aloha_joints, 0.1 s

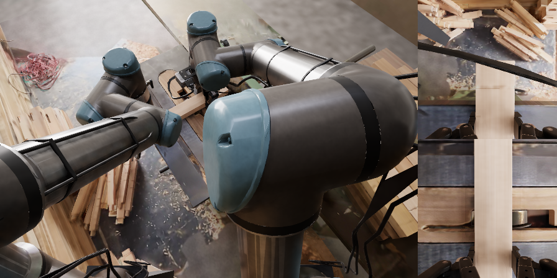R joints 102 -57 92 -125 -90 68, 611 15 24, 0 0 -100, 83 55 0, 48. L joints 68 -75 122 -136 -90 35, 492 196 21, 0 0 -100, 83 55 0, 48. Camera 89 -4 755, 44 0 -90, 0 -100 -1
[1.190, -1.315, 2.123, -2.378, -1.573, 0.607, 0.55, 1.779, -0.988, 1.603, -2.183, -1.569, 1.195, 0.54]

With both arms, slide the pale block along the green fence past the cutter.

[1.302, -1.206, 1.969, -2.327, -1.573, 0.719, 0.09, 1.816, -0.844, 1.355, -2.077, -1.566, 1.234, 0.09]
